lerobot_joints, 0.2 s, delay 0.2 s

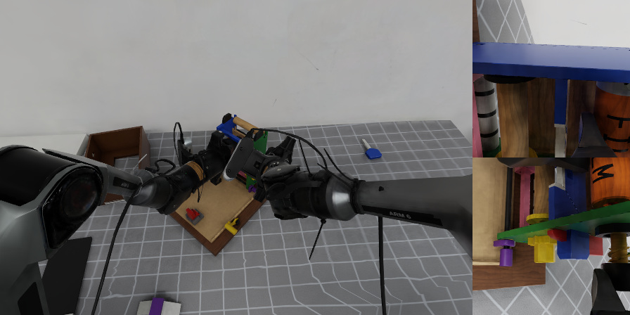R joints 51 111 -69 -73 40 46, 394 -25 139, 76 0 -65, 56 -50 66, 21. L joints -22 122 -52 24 -53 -104, 456 51 133, 74 -65 -18, 14 -12 98, 28. Camera 11 38 597, 66 2 -75, 0 -100 -3
{"right_j1.pos": 51.5, "right_j2.pos": 110.6, "right_j3.pos": -69.0, "right_j4.pos": -72.7, "right_j5.pos": 40.0, "right_j6.pos": 46.2, "right_grip.pos": 21, "left_j1.pos": -21.5, "left_j2.pos": 121.6, "left_j3.pos": -52.1, "left_j4.pos": 23.9, "left_j5.pos": -53.3, "left_j6.pos": -104.0, "left_grip.pos": 28}

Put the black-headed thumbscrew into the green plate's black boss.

{"right_j1.pos": 51.5, "right_j2.pos": 112.6, "right_j3.pos": -71.9, "right_j4.pos": -71.5, "right_j5.pos": 40.4, "right_j6.pos": 44.4, "right_grip.pos": 0, "left_j1.pos": -21.5, "left_j2.pos": 121.6, "left_j3.pos": -52.1, "left_j4.pos": 23.8, "left_j5.pos": -53.3, "left_j6.pos": -103.9, "left_grip.pos": 0}
